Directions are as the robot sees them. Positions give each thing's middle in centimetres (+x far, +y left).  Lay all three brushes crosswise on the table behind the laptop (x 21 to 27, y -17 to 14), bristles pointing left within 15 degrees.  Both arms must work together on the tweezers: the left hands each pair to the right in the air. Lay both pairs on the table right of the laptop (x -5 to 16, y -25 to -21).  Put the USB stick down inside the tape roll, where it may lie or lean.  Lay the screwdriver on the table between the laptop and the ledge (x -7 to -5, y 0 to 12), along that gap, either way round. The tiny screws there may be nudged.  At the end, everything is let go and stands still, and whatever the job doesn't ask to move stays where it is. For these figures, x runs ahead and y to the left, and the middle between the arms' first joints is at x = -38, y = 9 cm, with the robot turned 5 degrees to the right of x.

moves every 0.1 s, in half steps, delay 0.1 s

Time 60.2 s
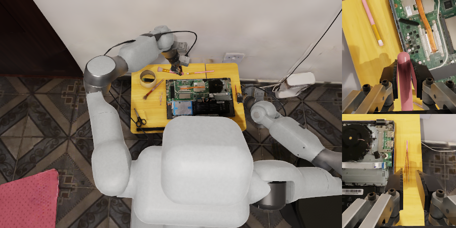C573 R587805371500582557600498503020e643716257 L511804400526597496481501402016e435699341

L510526524499480499490
L507526515501486499490
L503532517500486500490
L504536510499488501490
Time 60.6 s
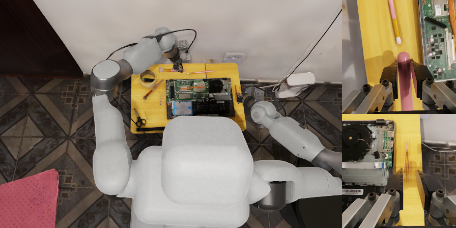C573 R587805371500582557600498503020e643716257 L512810405526596500496501400016e439705340

L504522507500492500490
L501518504
L500518503
L501518501
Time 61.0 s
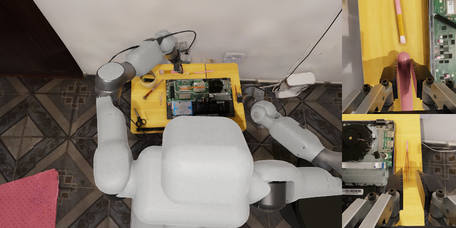C573 R587805371500582557600498503020e643716257 L513815406526597501501500400016e442709340

L501516501
L501514501
L501510501
L499510501
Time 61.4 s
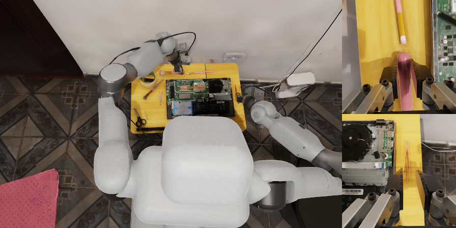C573 R587805371500582557600498503020e643716257 L513818407526596501501500400016e443710340

L499512501
L499512501
L500506500500498500514
L500502500500498500509
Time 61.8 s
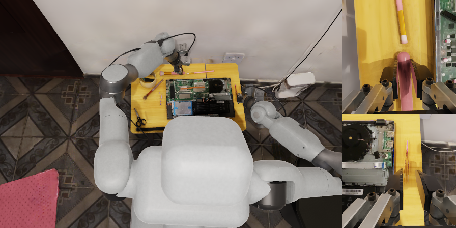C573 R587805371500582557600498503020e643716257 L513819407526596501501500400017e444711339

L500502497500500500506
hold
hold
hold
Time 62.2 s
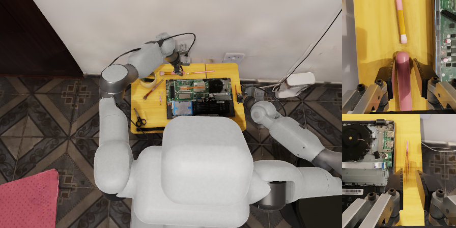C573 R587805371500582557600498503020e643716257 L513820407526596501502500400024e444711339

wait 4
L500490500
L500480500
L493458499501494499494
L487444493500490497494
L472442480501482493500
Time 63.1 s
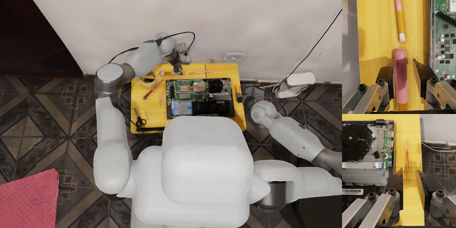C573 R587805371500582557600498503020e643716257 L511815406526596502505500400021e438709339

L462446471503474491500
L452466458503472491500
L456482451501474490500
L467494456500480492500
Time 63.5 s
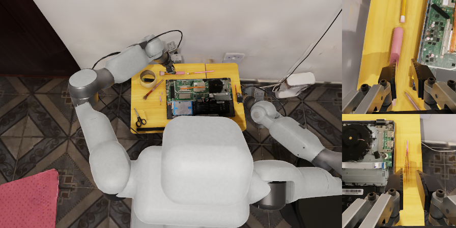C573 R587805371500582557600498503020e643716257 L501806401530595510525502403019e418707332

L464496462501480493500
L453498459503476494500
L449500464503480497500
L453500459503480494500
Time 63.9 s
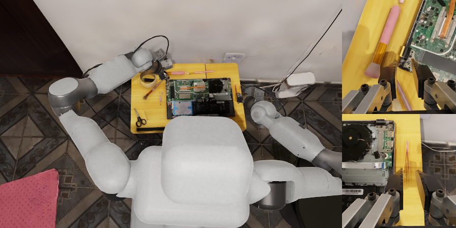C573 R587805371500582557600498503020e643716257 L492806394533593517542501409019e404705323

L452498455503474491500
L453502459501478496500e450484454
L464500465501482496500e462476465
L466498469504484496500
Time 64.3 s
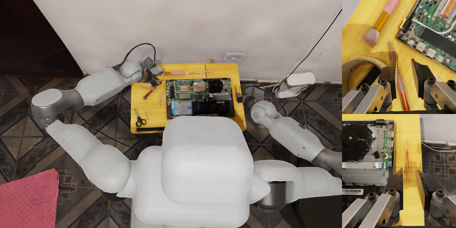C573 R587805371500582557600498503020e643716257 L482806387533591524558501418019e393704312

L463502472503484497500
L476502473501488496500
L490498487501492496500e489478492
L489500489501494499500e492472500
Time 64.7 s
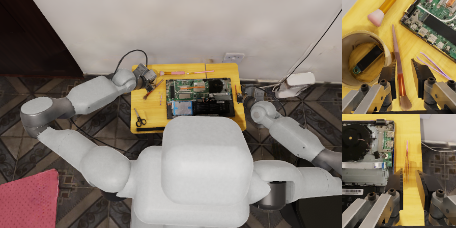C573 R587805371500582557600498503020e643716257 L476806382533590530566501425019e387702306

L486498492501494501500
L486500489501494499500
L490500493501496499500
L490502490500496500500e496482499
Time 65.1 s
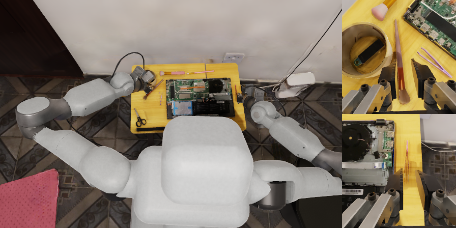C573 R587805371500582557600498503020e643716257 L473806380532589532569501428019e385698304

L491500492501494499500e496480501
L487500493
L490502493500496500500
hold
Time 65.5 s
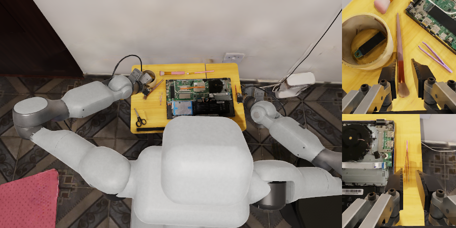C573 R587805371500582557600498503020e643716257 L471806379531589534572501431019e384696303

hold
hold
hold
L499514501
L497530500
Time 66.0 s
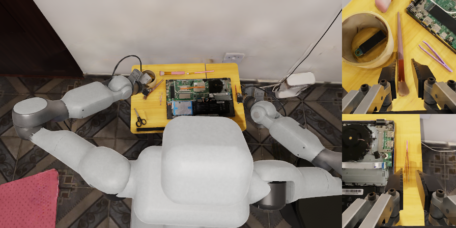C573 R587805371500582557600498503020e643716257 L471806379531589534573501431019e384696303

L493548496
L493556493
L494550494
L497540497
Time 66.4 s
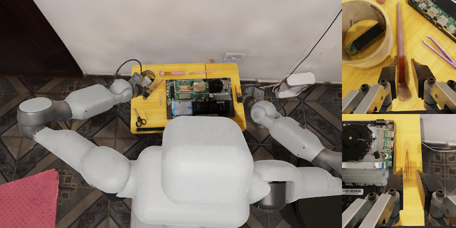C573 R587805371500582557600498503020e643716257 L470815378531589534573501431019e386699305

L497528500
L496520499
L497510500500502500481e504494510
L499506499500502500481e503492508
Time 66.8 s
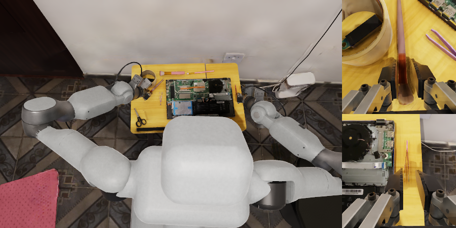C573 R587805371500582557600498503020e643716257 L470819378531589534572501431015e387701306

L499500501500500500490
L499500501500500500490
L499500501499500501490
L499492501
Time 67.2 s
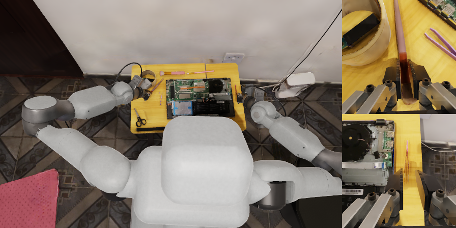C573 R587805371500582557600498503020e643716257 L470820378532589534572500431010e387700307

L499482501
L500460500
L501444501
L506438506
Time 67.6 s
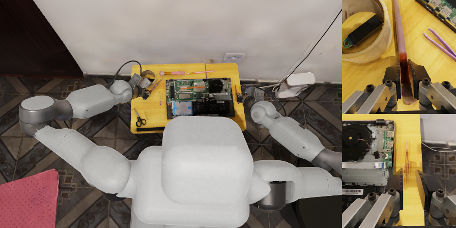C573 R587805371500582557600498503020e643716257 L469815378531589533572500431010e386698306

L504442504
L503464503
L503484503
L503496500
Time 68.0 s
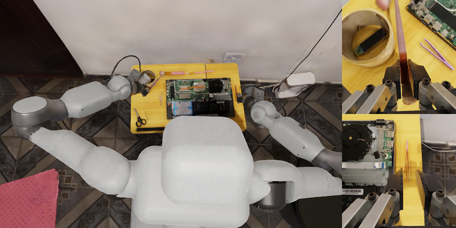C573 R587805371500582557600498503020e643716257 L470807378531589533572501431010e384695304

hold
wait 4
L509492514501508499490
L519482527501518499490
L524480549501526501490
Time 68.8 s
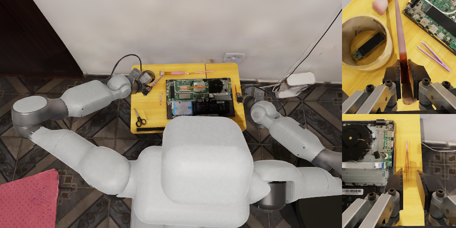C573 R587805371500582557600498503020e643716257 L472805379534589532569500427010e385694305

L530484561500530503490
L532490568501530501490
L527496569501530501490e556482566
L512502548501518501490e541482549
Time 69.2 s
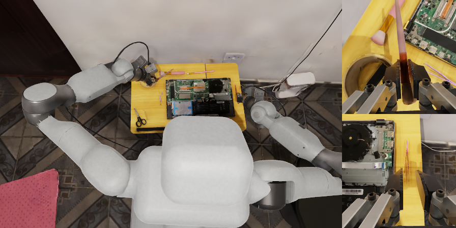C573 R587805371500582557600498503020e643716257 L480802390540589523550500413010e393692315

L512502551503518503490
L523508551500528503490
L520502548500520503490
L513508552500520503490
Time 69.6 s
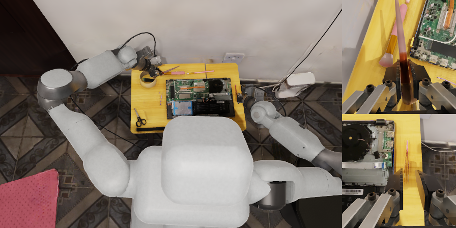C573 R587805371500582557600498503020e643716257 L485802399544589516534500406010e404690326

L522516555501530501490
L513514544501518501490
L503530537500516503490
L510544535500524503490
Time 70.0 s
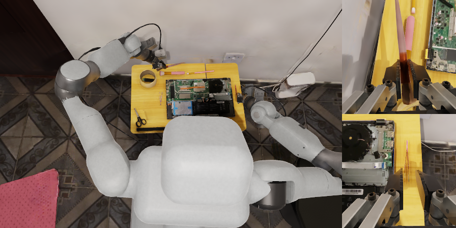C573 R587805371500582557600498503020e643716257 L490803408546588509518501402010e416692334

L509536528500516503490
L496536521500508503490
L492542514500508503490
L500542508499508501490e541546504
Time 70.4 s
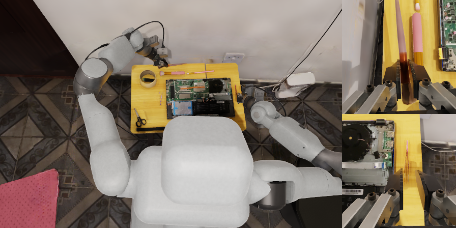C573 R587805371500582557600498503020e643716257 L493809413546589504506501400010e428699338

L497532506499506501490e528538500
L497524506
L497522503
L499520499
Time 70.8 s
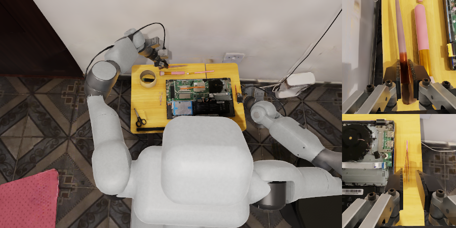C573 R587805371500582557600498503020e643716257 L493815414546589502502501400010e434705339

L499518499
L499516499
L497512497
L497512497
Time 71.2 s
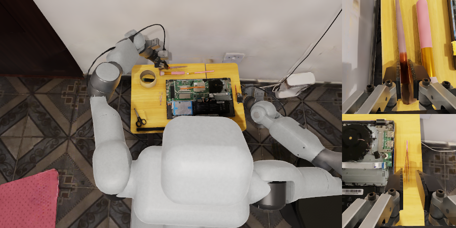C573 R587805371500582557600498503020e643716257 L493818414546589502502501400010e436707339

L499514499
L500514497
L500508497500502500514
L499504496500502500509
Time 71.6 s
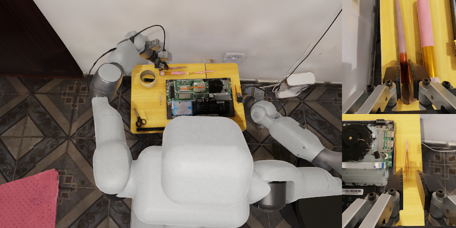C573 R587805371500582557600498503020e643716257 L493819414546589502502501400011e437709339

L497504497500500500506
L497504497
L497504497
L500504497
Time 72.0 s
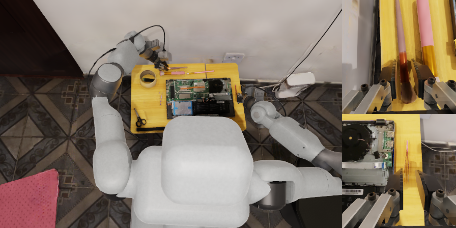C573 R587805371500582557600498503020e643716257 L493819414546589502502501400019e437709339

L499502499
hold
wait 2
L500490500
L500478500
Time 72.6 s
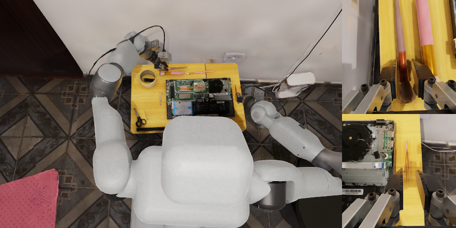C573 R587805371500582557600498503020e643716257 L493820414546589502502501400019e436708339

L501462499500494500500
L500452494501490499500
L504448482500482497500
L504450473500474497500
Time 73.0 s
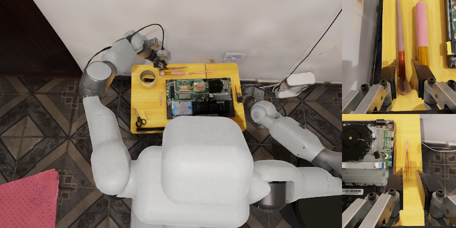C573 R587805371500582557600498503020e643716257 L491813413545589505509501400019e427703337

L508460460500470494500
L508468455500466494500e413494451
L507480445500466494500e420508447
L512488442501466493500
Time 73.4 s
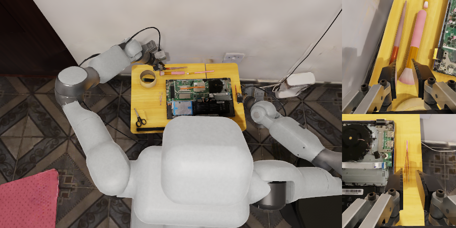C573 R587805371500582557600498503020e643716257 L489806408543588518535502406019e410698329

L507496439500466494500
L507498439500468494500
L505498441501466496500
L504500439499466496500
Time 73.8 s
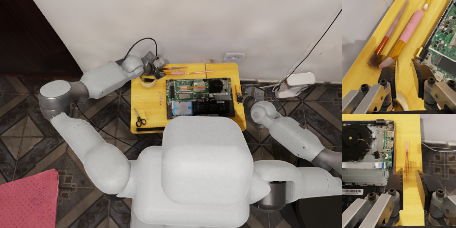C573 R587805371500582557600498503020e643716257 L488805399539586532560503420019e398701319

L505500438499466496500e474508469
L501498445501466496500e480506475
L501500439503466497500
L498504439500464497500
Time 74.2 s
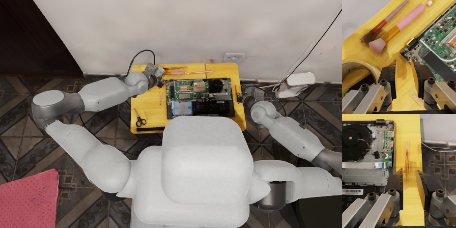C573 R587805371500582557600498503020e643716257 L487805389530585543580502440019e393705312

L504502439500466497500
L502500446503466497500
L502502443501466496500
L502504446500468497500
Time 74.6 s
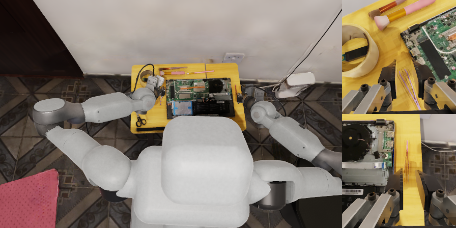C573 R587805371500582557600498503020e643716257 L485805379518584552593503464019e392710308

L507502465500482497500
L508504472500486497500
L498506476501480499500
L504508470499484499500
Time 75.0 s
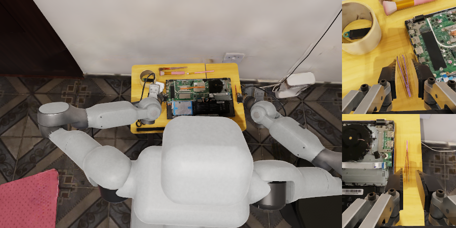C573 R587805371500582557600498503020e643716257 L485806373509583555598502481019e394715307

L504506476499488499500
L503502489501492499500e506520491
L503504489501494499500e506520491
L501506487500490500500
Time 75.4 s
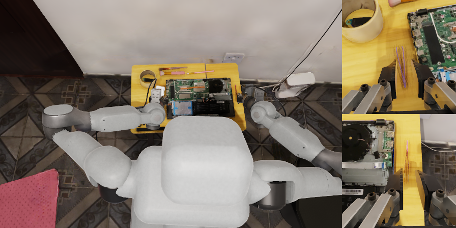C573 R587805371500582557600498503020e643716257 L485807369505582556599501489019e395719307

L503506486500490500500
L506506486499492499500
L501506487499492499500
L503502494
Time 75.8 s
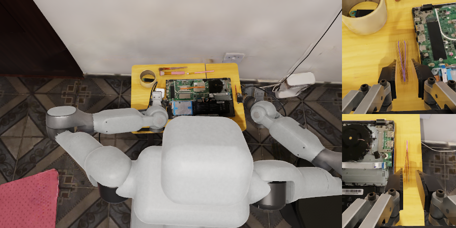C573 R587805371500582557600498503020e643716257 L484808367501583556600502496019e397722306

L503500497
hold
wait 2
L501520501500502500500
L500540503
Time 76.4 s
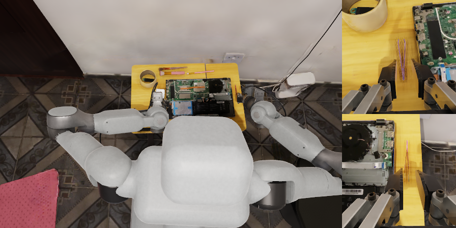C573 R587805371500582557600498503020e643716257 L485808366501582557600501497019e398723306

L494556500499502501500
L494558497
L496542499
L497528497
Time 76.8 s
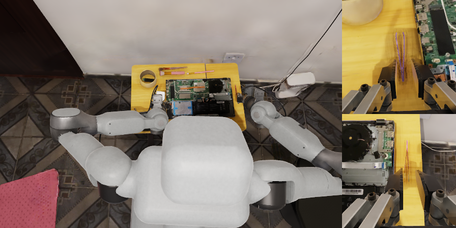C573 R587805371500582557600498503020e643716257 L485817367502583556600501496019e399726306

L497512500501502501481e501512490
L499508499500502500481e498508490
L499504499500500500490
L497504500500500500495
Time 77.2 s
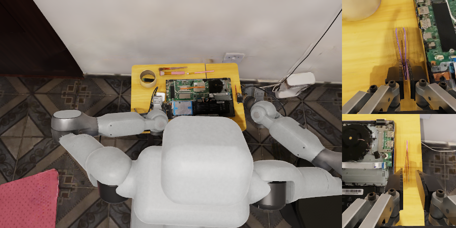C573 R587805371500582557600498503020e643716257 L485819367502582557600501495005e399727305

L499504499500500500495
L497504497499500501495
L497494497
L499484499
L500460500
L503440506
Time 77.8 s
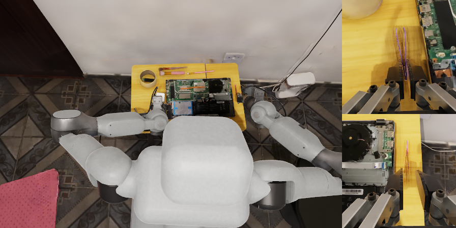C573 R587805371500582557600498503020e643716257 L484818366501583556600502495005e399727305

L506434508
L506438506
L506462506e493498493
L506484506e497506492
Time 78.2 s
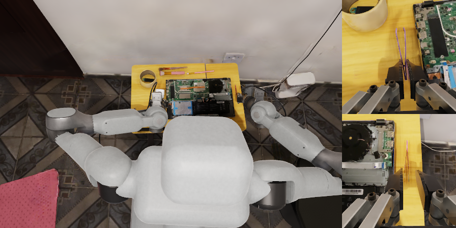C573 R587805371500582557600498503020e643716257 L484807366501583556600502495005e397723305

hold
hold
L501496501
L501496501
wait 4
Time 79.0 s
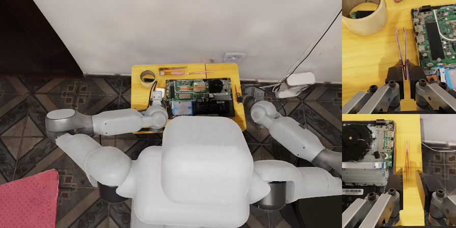C573 R587805371500582557600498503020e643715257 L485806367502583556600501495005e396723304

R492488500500490500507 L506494500501508499495
R483478500500480500507 L511488500500518500495
R477466500501472499500 L514484500500526500495
R470464499501466499500 L520478503500532500495
R463470500500464500500 L518478501500534500495
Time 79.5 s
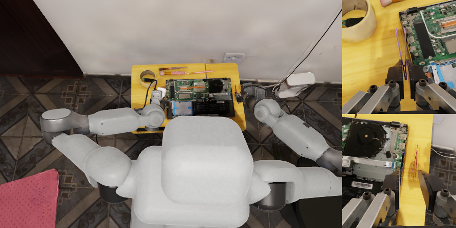C573 R582800370490582556598498520026e644711257 L487804366511583555598501480005e393720303

R459476499500464500500 L521478504501536499495
R456488499500464500500e503486520 L521484501501536501495
R453496499500464500500e500492525 L523488503501534501495e489482494
R452500500501464499500 L527494501500534500495e493484499
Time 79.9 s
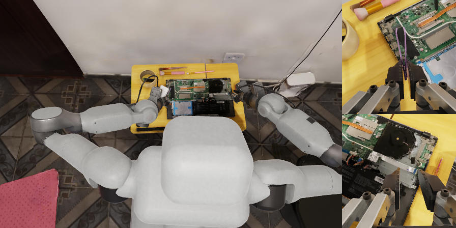C573 R572796369475582551589498546026e645708260 L493800366525582551589501454005e389713302

R449500500501464499500 L526498505500534500495
R448502499500464500500 L524500507501536501495
R448500502500464500500 L523502505501534501495
R449500500500464500500 L523502505499534501495
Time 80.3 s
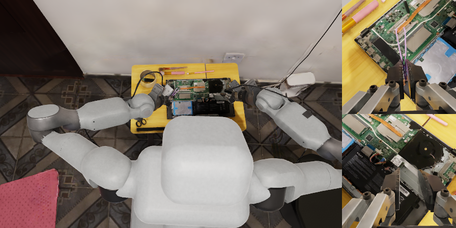C573 R561796368462582543572498569026e644710266 L499800365538582542573501432005e388710304

R448498502500464500500e489502551 L526500505499534501495
R449498503500464500500e488500555 L524498510501534501495
R449496503501462499500 L526500505501536501495e517466539
R449498503501464499500 L526500505501534501495e522462544
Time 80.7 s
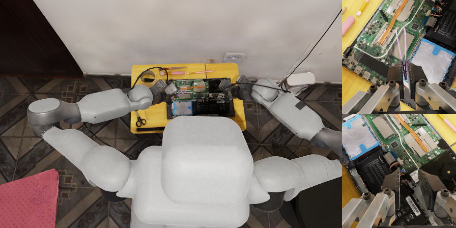C573 R549796367451582530550498587026e641711275 L505799364548582530552500415005e390706308

R448496502500464500500 L523498508501534501495
R449496500500464500500 L524498507501536501495
R453496505500466500500 L521496510501532501495
R472500506500480500500 L514498508500518500495
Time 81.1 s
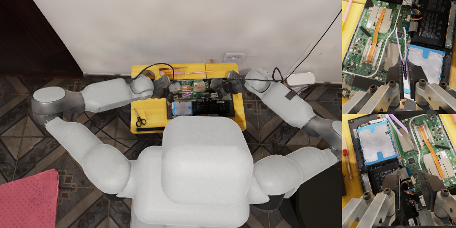C573 R538795366445582516524498597026e636713286 L511799364554582516528501404005e395700316

R479500507501484499500 L511498508500514500495
R479500499500482497500 L511498503499518501495e521480527
R472494500500482500500 L513496507501516501495e521478527
R480496503500486500500 L506498508501514501495
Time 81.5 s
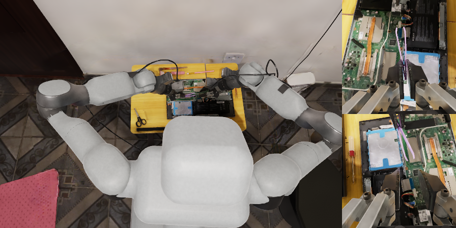C573 R532794366443582508510498599026e632714293 L514798364556582509515500401005e399698321

R490500504500492500500 L503500503500508500495
R490500502500494500500 L503500506501506501495
R492500500500492500500 L504500501501508501495
R486498500500490500500 L506496503500508500495
